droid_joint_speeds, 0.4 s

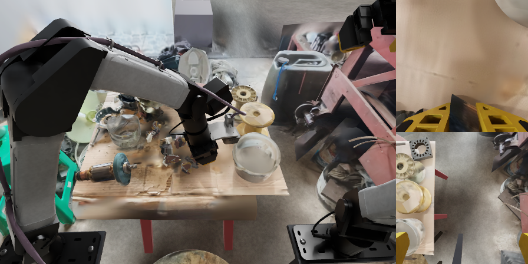R joints -12 77 99 -84 -6 -10, 275 -351 321, 48 1 -88, 1 -100 -1, 94. L joints -53 117 77 -38 6 21, 237 -30 17, 5 -22 -97, -97 -26 1, 18. Camera -150 11 551, 67 -3 -75, -4 -100 1

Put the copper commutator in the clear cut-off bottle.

[0.00, 0.00, 0.00, 0.00, 0.00, 0.00, 0.00, 0.00, -0.15, 0.21, -0.36, -0.01, 0.01, 0.88]
